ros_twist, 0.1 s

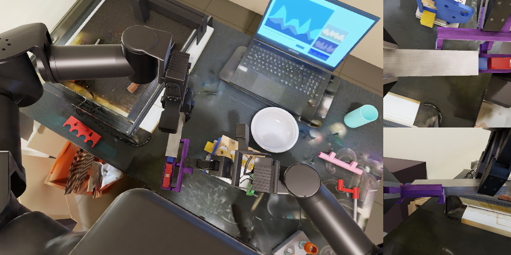R 243 66 195, -28 86 -43, 20 -39 -90, 8. L 354 170 190, -20 -8 -98, -34 94 -1, 35. Camera 166 16 899, 24 13 -96, 49 -87 0

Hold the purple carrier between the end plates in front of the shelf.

right_twist: {linear: {x: 0.000, y: 0.000, z: 0.000}, angular: {x: 0.00, y: 0.00, z: 0.00}}
right_gripper: {position: 0.000}
left_twist: {linear: {x: -0.012, y: -0.003, z: -0.001}, angular: {x: 0.00, y: 0.00, z: 0.00}}
left_gripper: {position: 0.000}
